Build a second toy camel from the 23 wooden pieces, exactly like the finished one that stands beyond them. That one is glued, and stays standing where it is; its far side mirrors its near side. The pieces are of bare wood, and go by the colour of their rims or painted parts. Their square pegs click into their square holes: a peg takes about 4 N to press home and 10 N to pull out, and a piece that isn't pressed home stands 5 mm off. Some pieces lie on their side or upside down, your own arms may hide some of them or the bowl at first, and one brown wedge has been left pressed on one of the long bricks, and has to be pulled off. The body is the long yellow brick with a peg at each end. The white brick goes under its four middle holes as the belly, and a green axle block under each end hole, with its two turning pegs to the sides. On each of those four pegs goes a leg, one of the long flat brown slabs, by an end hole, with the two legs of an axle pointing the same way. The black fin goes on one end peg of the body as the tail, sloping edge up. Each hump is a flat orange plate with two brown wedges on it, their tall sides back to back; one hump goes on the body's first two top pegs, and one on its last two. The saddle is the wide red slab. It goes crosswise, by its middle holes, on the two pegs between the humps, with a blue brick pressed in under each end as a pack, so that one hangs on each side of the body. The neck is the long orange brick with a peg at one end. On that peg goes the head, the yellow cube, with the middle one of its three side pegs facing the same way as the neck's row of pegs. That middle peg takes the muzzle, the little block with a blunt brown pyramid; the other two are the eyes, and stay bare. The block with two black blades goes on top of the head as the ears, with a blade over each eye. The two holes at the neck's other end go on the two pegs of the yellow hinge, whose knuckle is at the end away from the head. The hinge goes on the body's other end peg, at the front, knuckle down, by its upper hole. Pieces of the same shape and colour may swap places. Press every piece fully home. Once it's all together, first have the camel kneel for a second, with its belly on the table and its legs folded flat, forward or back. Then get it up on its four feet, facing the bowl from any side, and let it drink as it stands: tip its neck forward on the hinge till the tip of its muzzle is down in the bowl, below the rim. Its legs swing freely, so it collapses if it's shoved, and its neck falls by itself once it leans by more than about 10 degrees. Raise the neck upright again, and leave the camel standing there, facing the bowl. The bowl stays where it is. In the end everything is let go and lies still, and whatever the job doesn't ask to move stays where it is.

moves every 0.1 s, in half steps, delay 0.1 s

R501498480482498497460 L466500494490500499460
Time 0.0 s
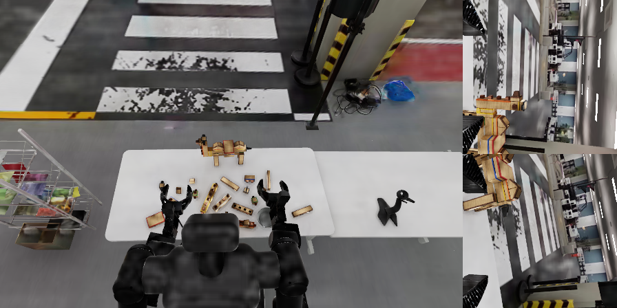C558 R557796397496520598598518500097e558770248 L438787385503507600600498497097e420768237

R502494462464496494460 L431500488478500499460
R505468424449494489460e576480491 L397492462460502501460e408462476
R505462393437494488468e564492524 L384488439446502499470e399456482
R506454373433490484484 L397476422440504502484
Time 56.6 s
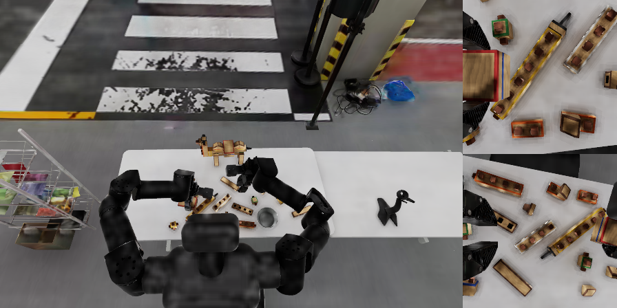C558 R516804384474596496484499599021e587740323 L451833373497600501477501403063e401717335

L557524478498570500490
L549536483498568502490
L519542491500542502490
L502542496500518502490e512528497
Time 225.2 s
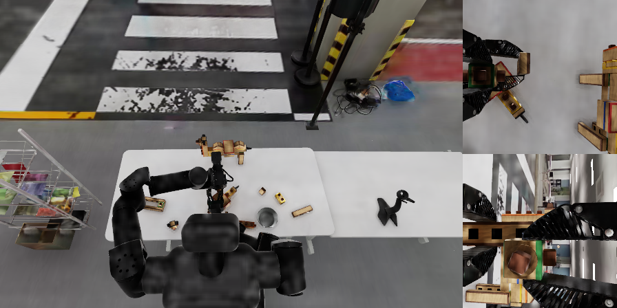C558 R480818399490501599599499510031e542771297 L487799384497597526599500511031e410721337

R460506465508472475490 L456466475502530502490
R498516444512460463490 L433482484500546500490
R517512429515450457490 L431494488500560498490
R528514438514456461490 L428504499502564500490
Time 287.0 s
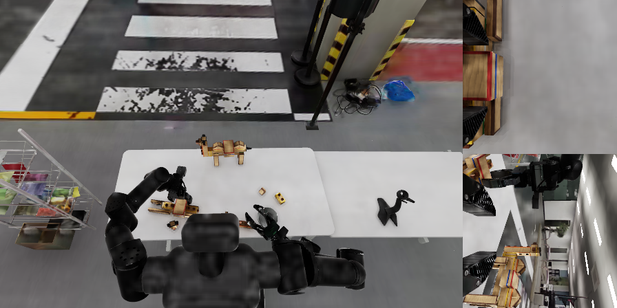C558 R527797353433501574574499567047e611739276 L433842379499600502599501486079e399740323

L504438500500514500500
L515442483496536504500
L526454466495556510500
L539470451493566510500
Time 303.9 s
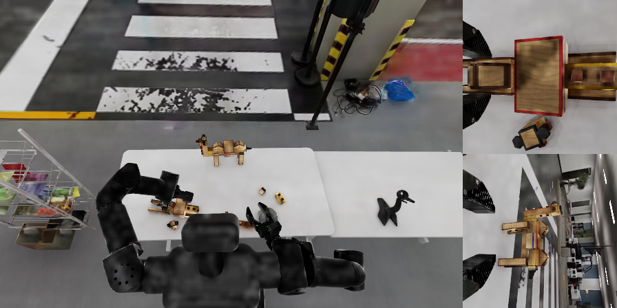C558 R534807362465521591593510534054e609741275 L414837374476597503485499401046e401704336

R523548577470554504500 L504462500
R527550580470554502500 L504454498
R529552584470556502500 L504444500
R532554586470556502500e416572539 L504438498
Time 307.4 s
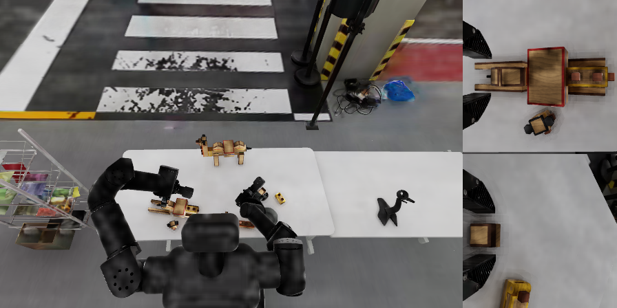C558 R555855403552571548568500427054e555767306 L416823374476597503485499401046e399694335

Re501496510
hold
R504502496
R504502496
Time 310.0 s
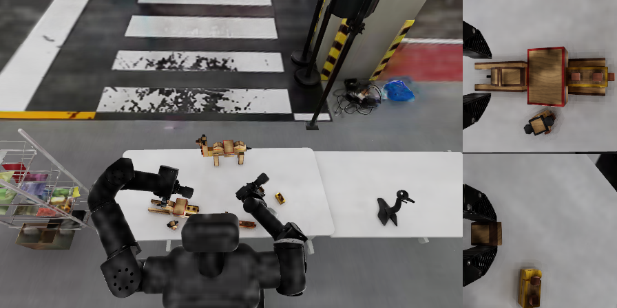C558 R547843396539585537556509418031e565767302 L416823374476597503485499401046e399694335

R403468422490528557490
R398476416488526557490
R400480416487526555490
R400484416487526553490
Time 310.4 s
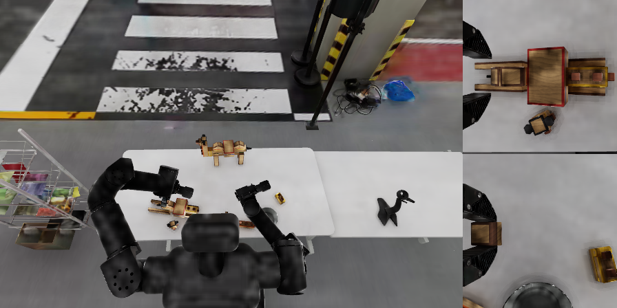C558 R527837380507597524533520408031e564771291 L416823374476597503485499401046e399694335

R400486414487528553490
R400492414487528555490e492510432
R400496414487528555490e498506430
R406502414487526553490
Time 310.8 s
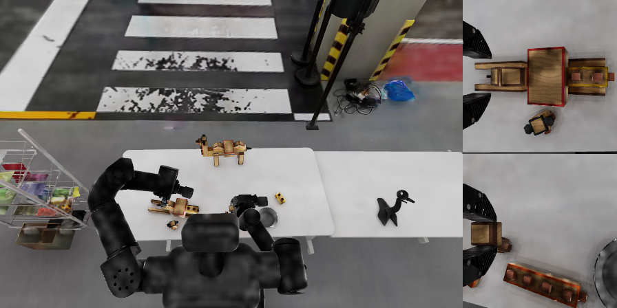C558 R505834364472595517505519402030e559774277 L416823374476597503485499401046e399694335

R400506412486528557490
R421522423484530557490
R434534434484530557490e497488422
R473548462488520533490e520492467
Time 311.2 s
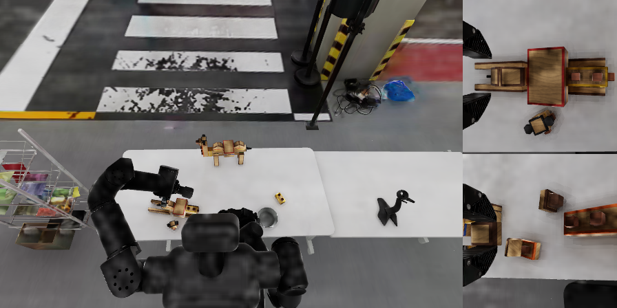C558 R484835349438576518480507402030e555774261 L416823374476597503485499401046e399694335

R503552480493508510490
R506528498
R504512500e510500505
Re510500505
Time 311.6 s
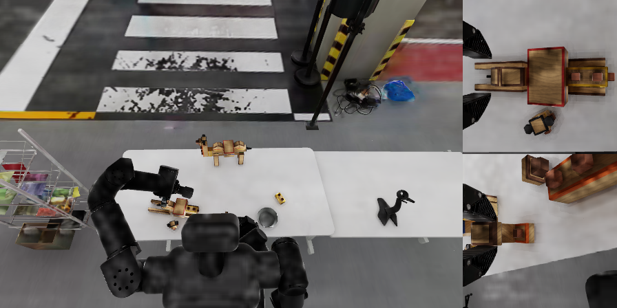C558 R483842345432571519473500404030e557773257 L416823374476597503485499401046e399694335

hold
hold
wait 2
R502506500
R504514500
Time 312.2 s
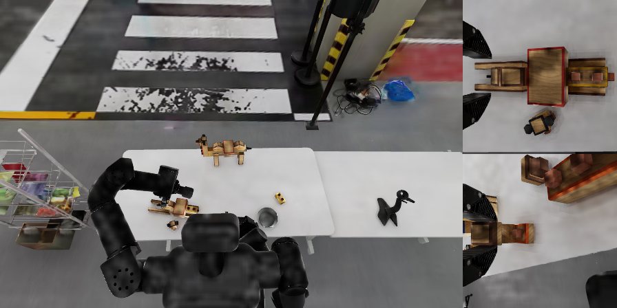C558 R483843346432571519473500404030e558773258 L416823374476597503485499401046e399694335

R506520498e527498516
R508520499e533498520
R508518497
R502514496
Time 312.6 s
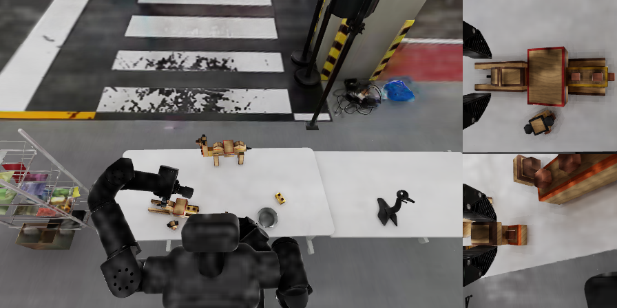C558 R484846346432570519473500404031e562773260 L416823374476597503485499401046e399694335

R502514498
R500512500e519498515
R498508500e521498519
R498506500
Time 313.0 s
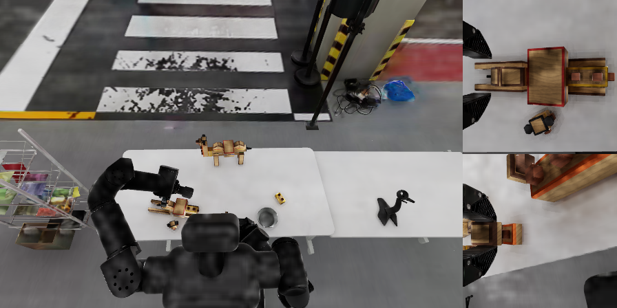C558 R484848346432570519473500404031e564773261 L416823374476597503485499401046e399694335

R498504498
hold
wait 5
R500502498500498502490
R500504496
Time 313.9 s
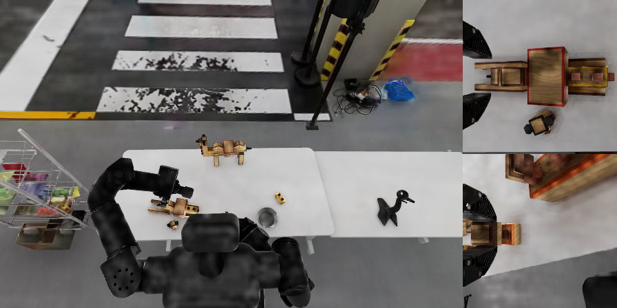C558 R483848345431570519473500404031e565773263 L416823374476597503485499401046e399694335

R502506498
hold
R500504500
Re510498507
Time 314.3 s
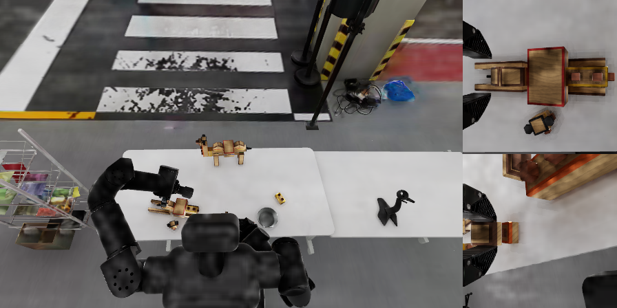C558 R483849345431570518474500403031e565772263 L416823374476597503485499401046e399694335

R500504500e512498507
R502506500
R502506498
R500504500
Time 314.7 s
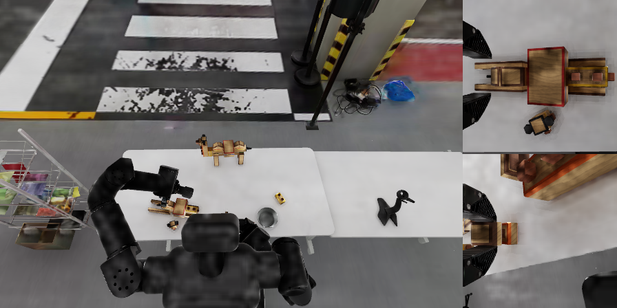C558 R484850345431570519474500403031e566772264 L416823374476597503485499401046e399694335

hold
hold
hold
hold
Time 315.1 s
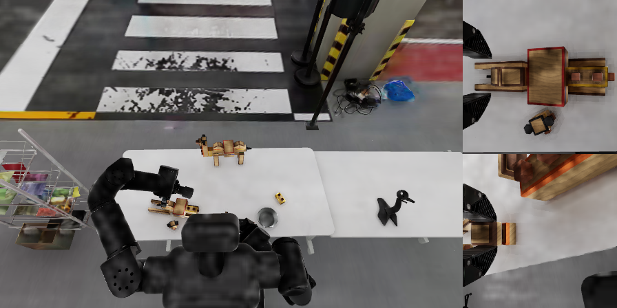C558 R484850345431570519474500403031e566772264 L416823374476597503485499401046e399694335

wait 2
R500504500
R500508500
R502508498
R504510496
R504512494
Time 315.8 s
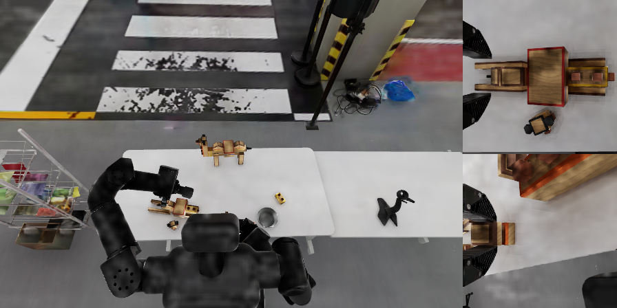C558 R483851345431570519474500403031e566772264 L416823374476597503485499401046e399694335

R506514494
R506514494498502498490
R507516492
R506512494
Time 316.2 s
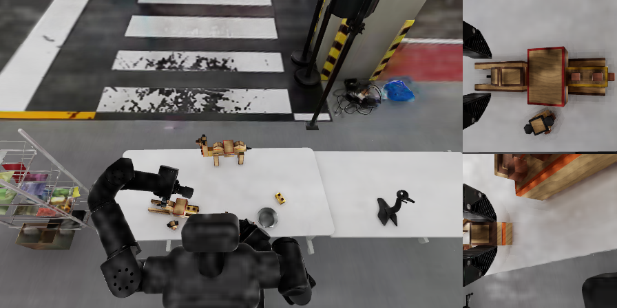C558 R483852345431569519474501403031e566772264 L416823374476597503485499401046e399694335

R507512492
R506508494
R502504498
R502504498500500498490
R502502498
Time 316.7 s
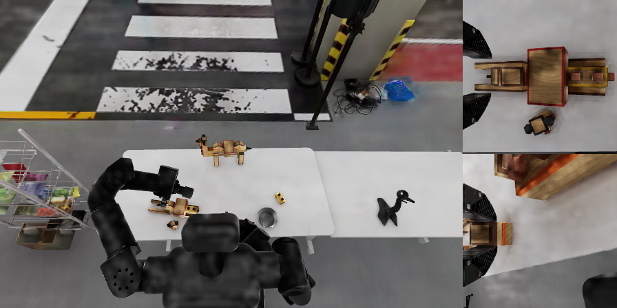C558 R483852346431570519473501404031e566772264 L416823374476597503485499401046e399694335

hold
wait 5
R502486498
R500472498
R483434511
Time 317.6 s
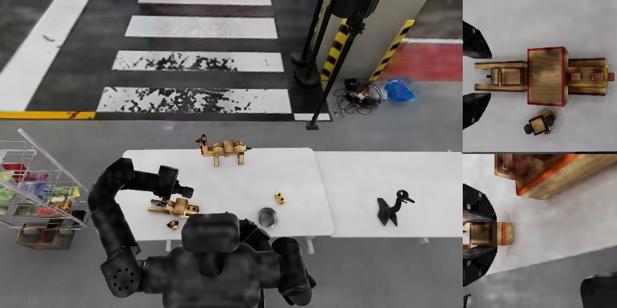C558 R484851345432571519474501404031e566772264 L416823374476597503485499401046e399694335

R467406524502496504490
R435394546502492504490
R416402562504490502490
R399408575506490504490
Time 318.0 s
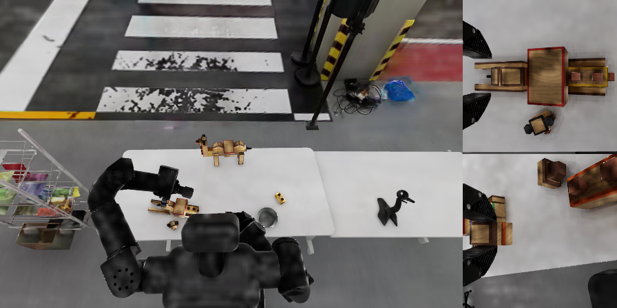C558 R477836349432571516476499403031e563773269 L416823374476597503485499401046e399694335

R397422575504490504490
R395456577502490502490e437492616
R395486577502488502490e437480618
R439518550502492500490
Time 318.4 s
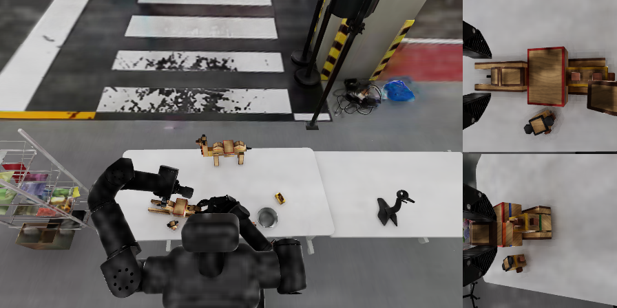C558 R457825363430570512483500401031e552774287 L416823374476597503485499401046e399694335

R477532521
R498528502
R496504500e505496510
R492492503e505496510
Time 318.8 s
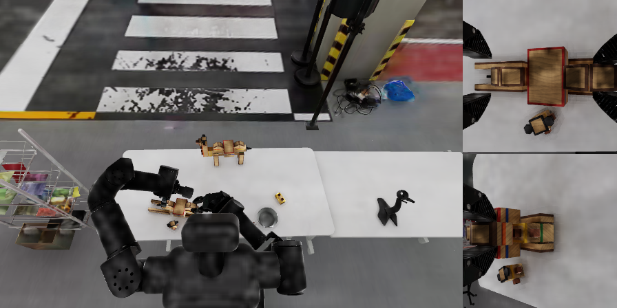C558 R452830367430570511485500401031e547772295 L416823374476597503485499401046e399694335

R496494506
R496492504
R496494502
R496494502
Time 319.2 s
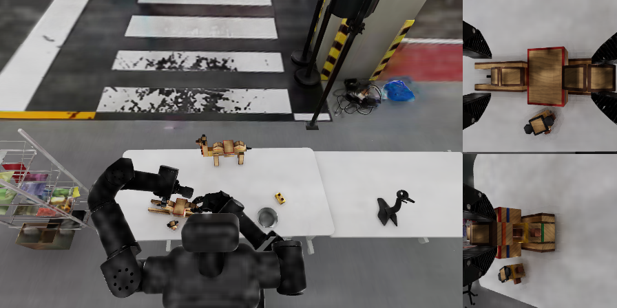C558 R452830367430570511485500401031e548772295 L416823374476597503485499401046e399694335

R496496502
R498496502
hold
hold
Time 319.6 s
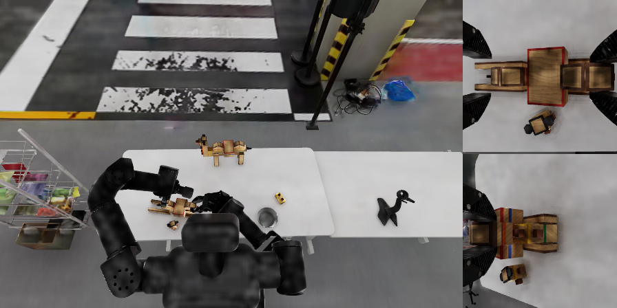C558 R452829368429570511485501401031e548772296 L416823374476597503485499401046e399694335

hold
R502506500
R504512500500500502490
R508518499
R510516499
R502512498
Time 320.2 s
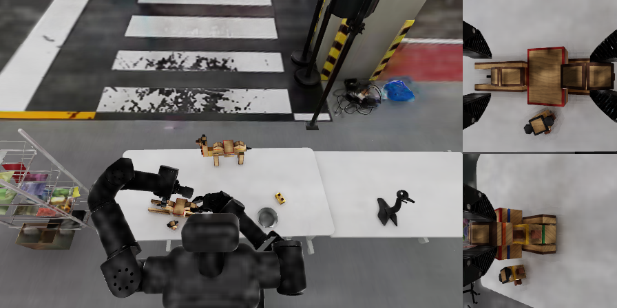C558 R452831368428569511486501401031e548772295 L416823374476597503485499401046e398694335

R498508498
R498506498
R498504498
R498504498e506498506
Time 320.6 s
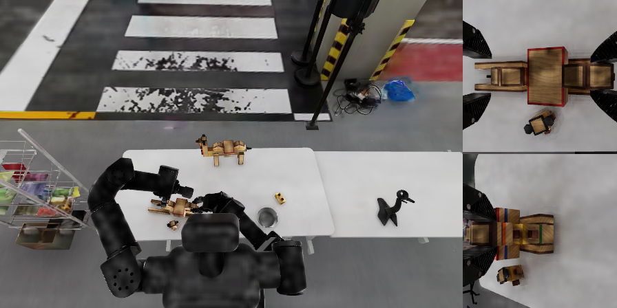C558 R452832368429569511485501401031e548772295 L416823374476597503485499401046e398694335

R498504498e506498506
R504504502
hold
hold
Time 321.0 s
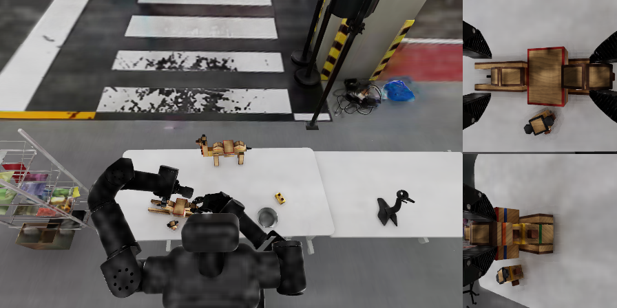C558 R452832368429569511485501401031e549772296 L416823374476597503485499401046e398694335

hold
hold
hold
hold
